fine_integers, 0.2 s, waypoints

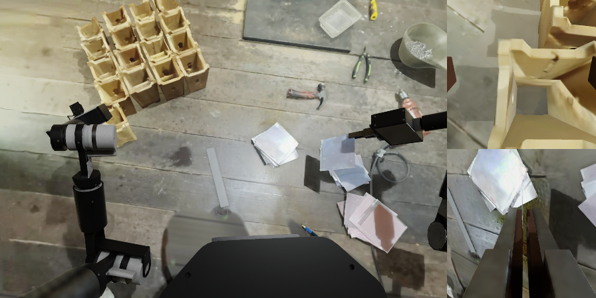R 483 -332 196, 12 59 -80, -19 -77 -60, 2. L 568 502 206, 54 21 -82, 45 -89 7, 74. Camera 222 126 945, 29 -4 -96, -4 -100 3
48314,-33222,19583,-24767,2883,-723,214,56804,50218,20559,-28364,-7080,-9196,7400

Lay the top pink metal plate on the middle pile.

48488,-33964,18070,-24769,2099,-205,0,56783,50203,20555,-28356,-7104,-9203,7400
